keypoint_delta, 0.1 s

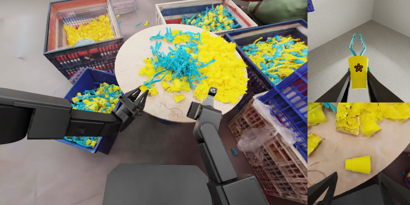R 209 550 260, 19 86 48, 93 1 -38, 69. L -39 441 307, 64 -46 62, -70 0 72, 28. Base. Camera 596, 0 87 49, 100 0 0

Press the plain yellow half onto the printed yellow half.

R500501501495501500503501497 L499500502519499480481499520 B500500500
